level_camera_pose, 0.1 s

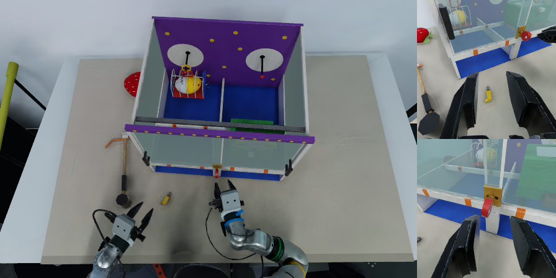R 31 914 232, -23 28 93, 97 -1 24, 36. L -194 874 152, 47 27 84, 87 2 -49, 31. Camera 1044, -1 92 39, 100 1 0
R508728308477528593597499524036 L451719288547527584587502451031

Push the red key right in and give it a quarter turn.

R509727303471518594596501530036 L451719288547527584587502451032
